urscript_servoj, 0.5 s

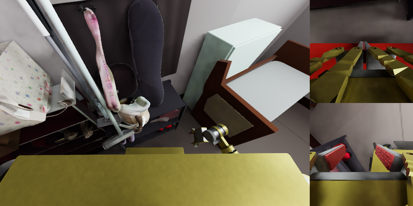R joints -111 93 -117 112 -6 -84 -65, 298 -298 -288, 13 16 -98, -99 3 -13, 70. L joints -54 -77 123 -54 -89 -30 42, 40 502 -538, 41 14 -90, 32 -95 -1, 0. Torso joints 10. Base. Camera 63 -2 596, 55 0 -83, -1 -100 0
servoj([-1.9340, 1.6212, -2.0475, 1.9603, -0.1108, -1.4628, -1.1370]) # right
rq_move(39) # right
servoj([-0.9390, -1.3495, 2.1528, -0.9374, -1.5579, -0.5245, 0.7407]) # left
rq_move(255) # left
set_torso([0.010])
set_base([0.000, 0.000, 0.0000])

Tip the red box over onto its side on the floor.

rq_move(35) # right
servoj([-0.9598, -1.3370, 2.1444, -0.9438, -1.6223, -0.4876, 0.7964]) # left
set_base([0.000, 0.000, -0.0017])
